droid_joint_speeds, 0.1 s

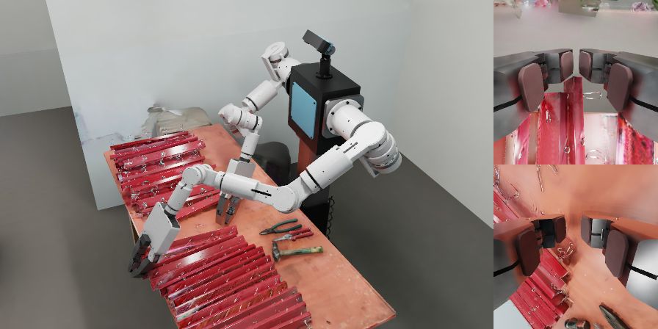R joints 153 -103 18 84 -147 88 140, 480 102 22, 46 31 -84, -72 -43 -55, 34. L joints -144 -93 144 -53 -12 70 -55, 879 271 35, 57 7 -82, 11 -99 0, 21. Camera 871 1474 1298, -28 -78 -56, -94 34 0

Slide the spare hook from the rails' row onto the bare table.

[-0.11, -0.01, 0.08, 0.05, -0.12, 0.08, -0.07, 0.65, 0.00, 0.00, 0.00, 0.00, 0.00, 0.00, 0.00, 0.81]
